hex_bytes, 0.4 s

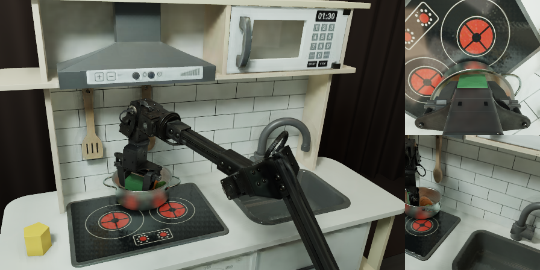R -114 362 620, -10 99 9, -94 -12 33, 38. Camera 416, 2 38 92, 100 -4 0

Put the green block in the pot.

8097F88949128927FE02A
